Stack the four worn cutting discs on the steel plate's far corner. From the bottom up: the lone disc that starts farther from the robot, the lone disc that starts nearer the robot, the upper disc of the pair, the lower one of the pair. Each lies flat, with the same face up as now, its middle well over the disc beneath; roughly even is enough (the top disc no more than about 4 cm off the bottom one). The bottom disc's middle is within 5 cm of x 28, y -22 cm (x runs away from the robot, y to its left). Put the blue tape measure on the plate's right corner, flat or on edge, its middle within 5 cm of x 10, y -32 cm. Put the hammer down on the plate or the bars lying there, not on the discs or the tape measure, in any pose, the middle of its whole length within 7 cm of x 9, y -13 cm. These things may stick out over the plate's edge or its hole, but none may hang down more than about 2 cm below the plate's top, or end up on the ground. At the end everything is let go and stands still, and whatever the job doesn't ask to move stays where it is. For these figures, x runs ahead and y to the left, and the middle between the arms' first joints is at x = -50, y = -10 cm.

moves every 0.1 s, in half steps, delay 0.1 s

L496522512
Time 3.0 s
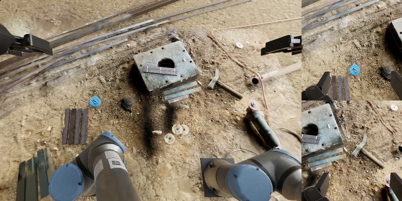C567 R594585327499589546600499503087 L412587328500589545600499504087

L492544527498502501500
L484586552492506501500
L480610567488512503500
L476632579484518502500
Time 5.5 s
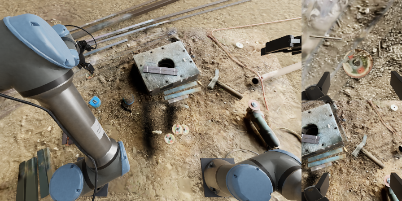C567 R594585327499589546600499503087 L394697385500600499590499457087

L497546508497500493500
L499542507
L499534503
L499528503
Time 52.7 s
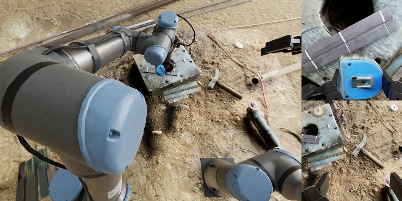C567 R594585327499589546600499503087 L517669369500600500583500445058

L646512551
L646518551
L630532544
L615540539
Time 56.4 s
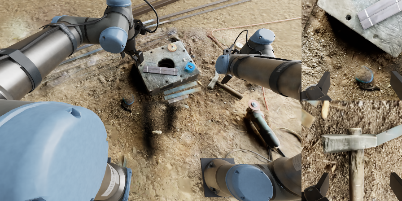C567 R610684363500600500562500578087 L470648366500600500583500445087

R502520499 L352484472
L356486470
L361486472
L392490479
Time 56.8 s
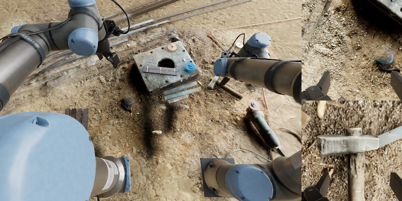C567 R610688363500600500562500578087 L443645361500600500583500445087

L420494483
L464498491
L485500495
hold
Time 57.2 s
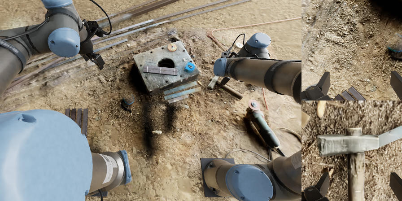C567 R610688363500600500562500578087 L430644358500600500583500445087

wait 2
R499514498
R500528494
R500538494
R500538494
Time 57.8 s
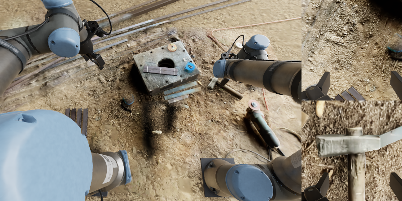C567 R610690363500600500562500578087 L430644358500600500583500445087

R499526498
R499514498
hold
hold
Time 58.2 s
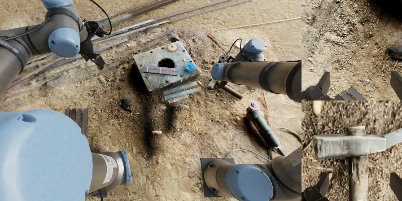C567 R610694362500600500562500578087 L430644358500600500583500445087

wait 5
R500514500
R500528500
R500536500
R501532497
R501518497500500500460
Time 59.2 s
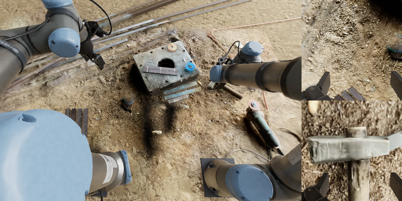C567 R610699363500600500562500578087 L430644358500600500583500445087

R501508497500500500460
R499500498500500500460
R499500498500500500460
R499500498500500500460
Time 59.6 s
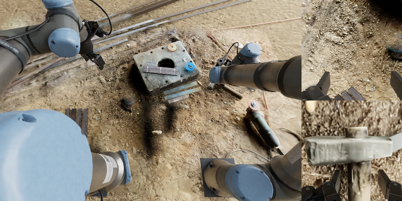C567 R610700362500600500562500578047 L430644358500600500583500445087

R500500500500500500471
R500500500500500500480
R500500500500500500486
R500500500500500500486
